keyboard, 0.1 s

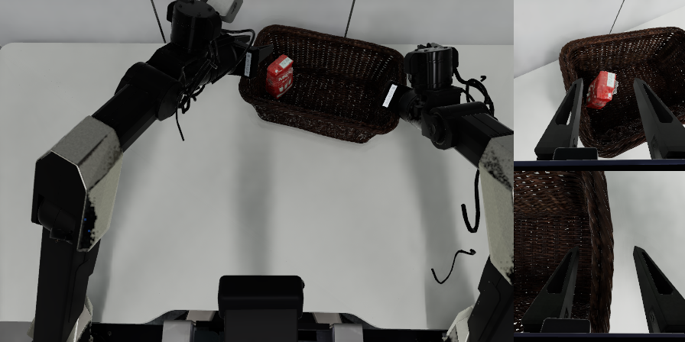R 255 733 457, -2 75 66, 93 25 -26, 52. L -12 632 503, 60 48 64, 79 -23 -57, 50. Camera 817, -2 92 39, 100 2 0

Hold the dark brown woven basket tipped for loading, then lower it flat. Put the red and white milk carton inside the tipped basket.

R> d2 r9 s4 z4 L> a4 r5 s3
